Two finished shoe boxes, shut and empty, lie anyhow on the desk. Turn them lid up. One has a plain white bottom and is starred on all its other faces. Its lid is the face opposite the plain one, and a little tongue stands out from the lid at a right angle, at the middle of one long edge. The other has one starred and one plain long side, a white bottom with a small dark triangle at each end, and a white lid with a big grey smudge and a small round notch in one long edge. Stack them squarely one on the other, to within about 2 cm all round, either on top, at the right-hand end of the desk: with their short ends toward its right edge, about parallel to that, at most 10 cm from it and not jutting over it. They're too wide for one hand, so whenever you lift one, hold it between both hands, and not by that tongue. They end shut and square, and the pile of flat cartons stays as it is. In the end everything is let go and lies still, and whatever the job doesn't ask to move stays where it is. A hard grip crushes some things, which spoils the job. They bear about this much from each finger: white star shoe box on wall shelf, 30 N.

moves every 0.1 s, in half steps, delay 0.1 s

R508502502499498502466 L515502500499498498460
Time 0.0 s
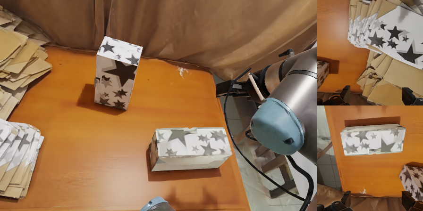C552 R580611350497588548400500493087 L410613340497589546400501493088

R517506507498494501466 L527504499497494497460
R531510509495488505466 L552510500493490494460
R544514513494484507490 L570514501492484491490
R559524513491476510475 L595520502489478487460
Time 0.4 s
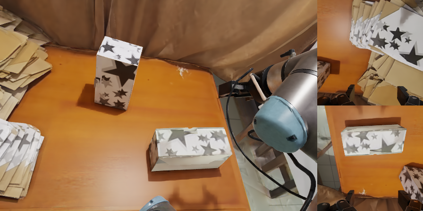C552 R581612350495588547400499491071 L413614340497589545400502491068

R571530512488470513489 L616528502487472482460
R587544508485460516500 L641540503480462476460
R598552505481452522500 L660550502475454470460
R610566502478442525500 L679562501471444465463
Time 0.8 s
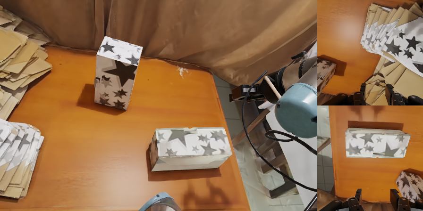C552 R589616351486590541402494480053 L426617340499592539402508479030

R616576500475436528500 L691572500466436459476
R618586500472430532500 L698580500465430457490
R618592500472426534500 L699586501461428454493
R613598503470424533500 L699592503461426454500
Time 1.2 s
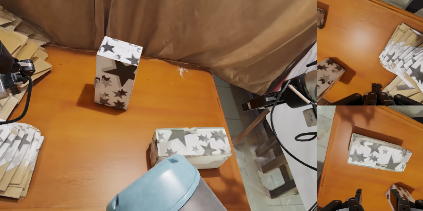C552 R603625352467591526412480457053 L448625340506596528413519454001

R608602508470422533500 L695598501459426453500
R602606513469422535500 L693602501459426453500
R597610517469422535500 L691606500459424453500
R587616523469422535500 L689612502460424451500
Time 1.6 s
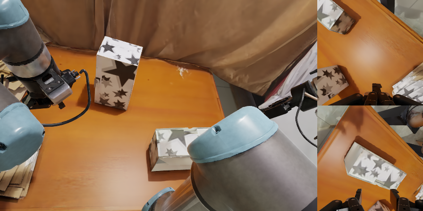C552 R616637352450587501433462436053 L472637341519597516436524427000

R582620525469422535500 L689616502460424451500
R570626530470424533500 L684622503460426451500
R563630533470424533500 L682628502461428454500
R547630532473430530500 L672628503463434456500
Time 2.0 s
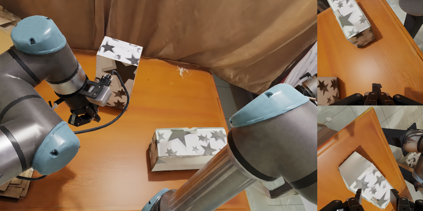C552 R626651355443577473462446425053 L495650342535593509468521408000

R535628531475436528500 L662628502465440461500
R520620526478444525500 L641620503470448467500
R509612521481452522500 L626614503475456470500
R498598514485462516500 L603600502480464476500
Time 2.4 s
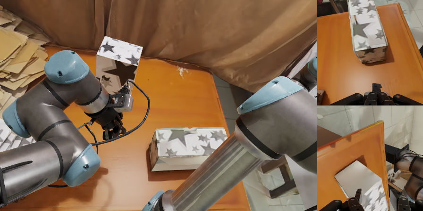C552 R631666359445566449490435425053 L514665342548588507495510401000

R491586510488468513500 L587590502485472481500
R488570505491476510500 L568574501487478486500
R487558502494482507500 L552560500491484489500
R491540502496488505500 L535540500494490492500
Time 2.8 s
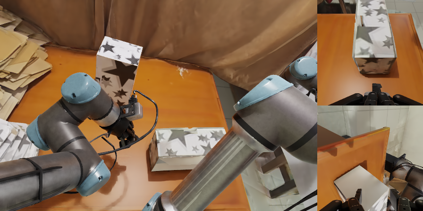C552 R630676360449560438505431428053 L525677343554584507509503400000

R492526500497494503500 L521526500497494495500
R496514501 L513514499
R498508499 L506508500
R498504499 L504504499
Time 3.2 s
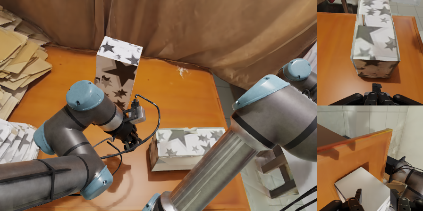C552 R629680360450559436508430429053 L529680343556582508512501401000

hold
hold
hold
hold
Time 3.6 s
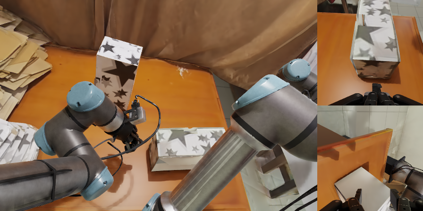C552 R629680360450558436509430430053 L529681343556582508513501401000

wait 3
R495512496 L504512501
R488524492 L510524503
R477536485 L518540503
R470546481 L524552503
R463552477 L530560504
R459556476 L536566504
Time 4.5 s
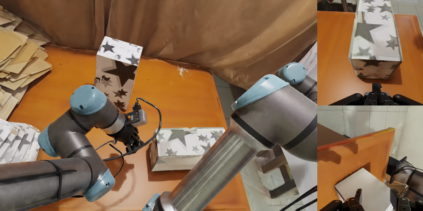C552 R627685359450558435509429430053 L531685343556582508513501401000

R455556475 L538566505498500499500
R455554477 L540562505
R454546479 L542552506
R454538481 L544544506
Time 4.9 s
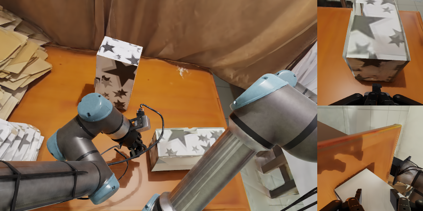C552 R622692356450558435509429430053 L535693343556582507513500401000

R456526485 L542530506
R460516488 L540520507
R465508492 L536512506
R470504496 L530506504
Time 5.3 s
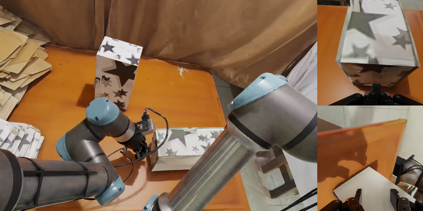C552 R617696354450558435509429430053 L540697344556582507513500401000

R480500498 L522502504
R487498501 L514500502
R492490500 L510492503
R494484500 L506486502
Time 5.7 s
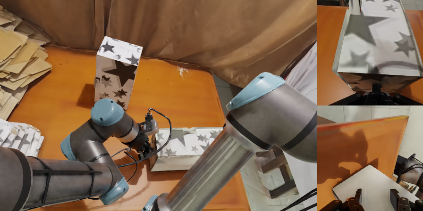C552 R614696353451558435509429430053 L542698344556582507513500401000

R496476501504500501500 L506478502
R496472501508500502500 L508472502
R498474501512500503500 L510472503
R499476502515502504500 L509474505
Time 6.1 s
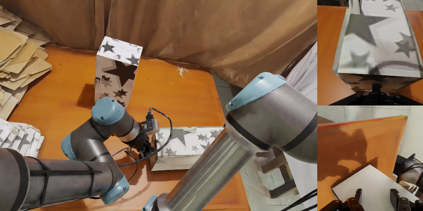C552 R614694353451559436509430429053 L543697345556583507513500401000

R500480500515502504500 L509478505
R500484500515502504500 L511480505
R498488499512502503500 L510484503
R498492501510500503500 L508486502
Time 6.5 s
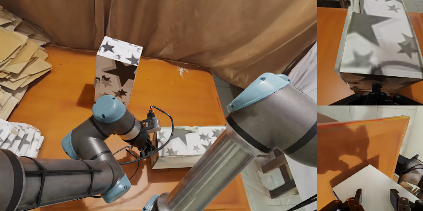C552 R615692354450563440509435425053 L543695345556583507513500401000

R496494501 L508488502
R496494501 L506490502
R496496499 L506492502
R496496499 L506492502
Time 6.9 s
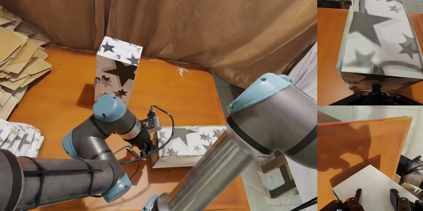C552 R615692354450564442510437423053 L543694345556583507513500401000

R494496498 L506492502
R494496498 L506492502
R494496498 L506492502
R494496498 L506492502
R496496499 L506492502
R496496501 L506492502
R496496501 L506492502
R498494499502502501500 L506490502
R500494500506502502500 L508490502
R502492501512502503500 L509488505501502498500
R501490502518502503500 L511486505
R505488504524502505500 L513484506
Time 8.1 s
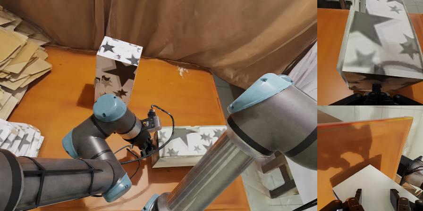C552 R615691354450565444510439421053 L543694345556583507513500401000

R505488504530502504500 L514484508
R509486505536502504500 L516484511501504498500
R511486505542502506500 L518482511
R513486506548504505500 L521484514
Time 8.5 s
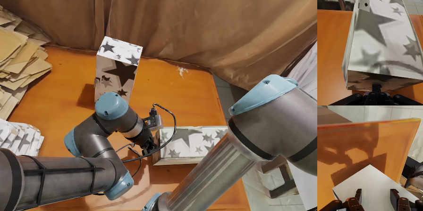C552 R616690354448571452510449414053 L545693346556583506512500401000

R515488506554504507500 L523486515
R517488507560504507500 L524488517501504498500
R519490507566504508500 L526488518
R521492508573504508500 L528490518
